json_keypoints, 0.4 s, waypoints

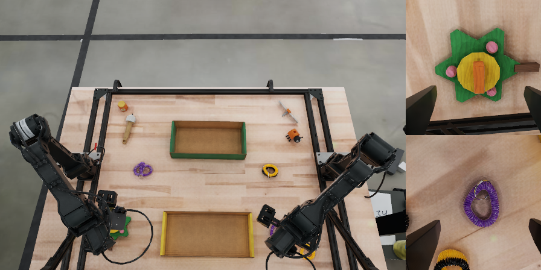R -210 -246 57, -1 3 -100, 50 86 2, 80. L -195 339 80, 0 0 -100, -100 10 0, 79. Camera -301 6 1047, 41 1 -91, 0 -100 -1
{"right": {"points": [-208.9, -249.7, 176.6, -235.4, -289.5, 55.8, -185.3, -203.4, 57.6]}, "left": {"points": [-194.8, 339.5, 200.3, -244.4, 344.4, 80.4, -145.8, 334.6, 80.2]}}

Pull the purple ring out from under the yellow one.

{"right": {"points": [-193.3, -256.4, 163.0, -229.8, -286.3, 44.0, -184.1, -209.4, 44.2]}, "left": {"points": [-195.1, 339.3, 200.3, -245.0, 344.3, 80.3, -145.5, 334.4, 80.2]}}
